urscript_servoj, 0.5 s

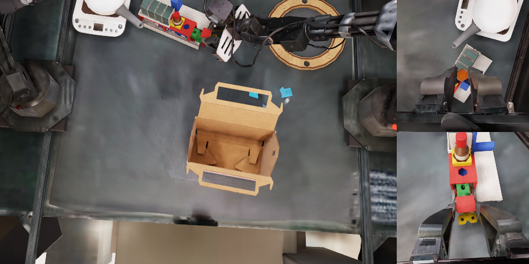R joints -21 18 28 2 -4 1, 190 14 62, 28 68 -68, 91 -41 -3, 27. L joints 36 19 -18 4 102 25, 245 156 197, -9 23 -97, 98 18 -5, 15. Camera -259 20 928, 20 0 -98, 6 -100 1
servoj([-0.3685, 0.3140, 0.4811, 0.0431, -0.0638, 0.0193]) # right
rq_move(155) # right
servoj([0.6250, 0.3395, -0.3116, 0.0665, 1.7786, 0.4307]) # left
rq_move(199) # left

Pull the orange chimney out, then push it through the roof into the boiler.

servoj([-0.3688, 0.3325, 0.4433, 0.0657, -0.0478, -0.0023]) # right
rq_move(255) # right
rq_move(255) # left
